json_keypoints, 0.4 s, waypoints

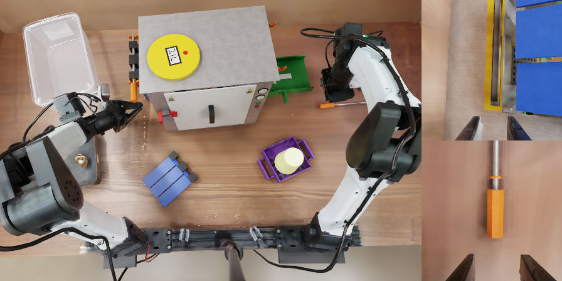R 420 -350 88, 3 -25 -97, -100 -9 0, 28. L 391 255 97, 56 -75 -37, 6 -40 91, 17. Camera 64 30 783, 30 0 -96, -2 -100 -1
{"right": {"points": [417.1, -320.9, 204.3, 444.0, -348.3, 88.1, 396.3, -352.6, 88.0]}, "left": {"points": [323.8, 344.2, 140.9, 391.9, 247.3, 113.9, 389.5, 262.2, 80.0]}}

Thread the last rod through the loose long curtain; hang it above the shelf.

{"right": {"points": [415.8, -320.6, 204.6, 443.9, -347.8, 88.6, 395.6, -352.1, 88.0]}, "left": {"points": [320.6, 349.4, 149.0, 390.9, 254.3, 121.9, 389.6, 269.6, 89.1]}}
